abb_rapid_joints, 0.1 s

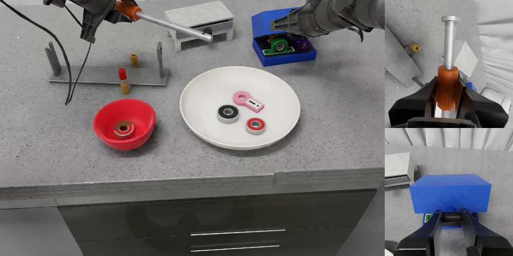R joints -1 102 -74 31 15 -34, 515 -266 95, 79 12 -61, 14 -99 0, 28. L joints -18 111 -106 -21 46 -62, 501 69 149, 56 -43 -70, 56 -42 71, 24. Camera -133 -34 480, 69 -1 -72, -4 -100 -2
T_ROB_R: MoveAbsJ [-0.7,102.4,-73.8,30.8,15.1,-34.2], vmax, fine, tool0;
T_ROB_R: g_MoveTo 27.8;
T_ROB_L: MoveAbsJ [-18.4,111.0,-106.4,-20.5,46.5,-62.3], vmax, fine, tool0;
T_ROB_L: g_MoveTo 23.9;

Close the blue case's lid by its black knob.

T_ROB_R: MoveAbsJ [-0.7,101.6,-69.8,30.5,13.9,-34.2], vmax, fine, tool0;
T_ROB_R: g_MoveTo 0.0;
T_ROB_L: g_MoveTo 0.0;
